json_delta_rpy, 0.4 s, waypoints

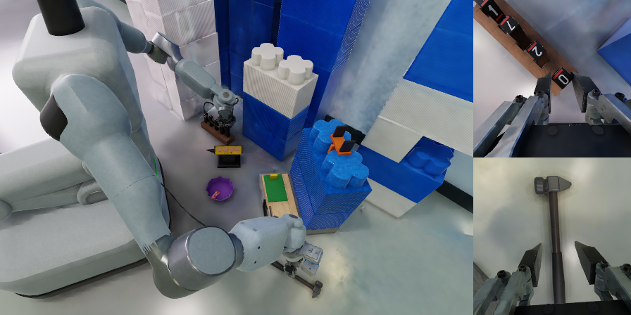R 434 -525 76, 16 -21 -96, -80 -59 0, 43. L 432 245 111, 13 36 -93, 95 -32 1, 25. Camera 160 -642 1022, 21 58 -79, 94 -35 0

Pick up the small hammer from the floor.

{"right": {"position": {"x": -0.2, "y": -0.2, "z": 0.1}, "rotation": {"roll": 0.0, "pitch": 0.0, "yaw": -0.1}, "grip": 0.44}, "left": {"position": {"x": -1.2, "y": 1.1, "z": -13.2}, "rotation": {"roll": 0.0, "pitch": 0.2, "yaw": 0.0}, "grip": 0.00}}
